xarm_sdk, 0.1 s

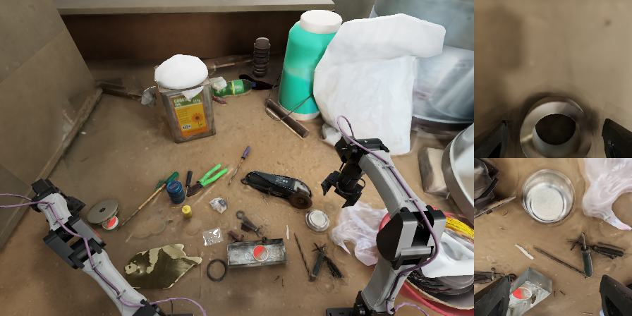R 340 -282 201, -8 8 -99, -71 -70 0, 65. L 396 763 21, 18 31 -94, 89 -45 2, 68. Camera -61 72 916, 64 -2 -77, -3 -100 -1
right.set_servo_cartesian([339.6, -282.1, 201.3, -179.9, 6.6, -45.6])
right.set_gripper_position(621)
left.set_servo_cartesian([396.0, 762.9, 20.7, 178.8, -20.7, 63.7])
left.set_gripper_position(643)

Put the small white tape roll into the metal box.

right.set_servo_cartesian([339.6, -282.1, 201.3, -180.0, 6.6, -45.6])
right.set_gripper_position(612)
left.set_servo_cartesian([397.1, 763.0, 18.8, 178.1, -20.9, 63.2])
left.set_gripper_position(645)
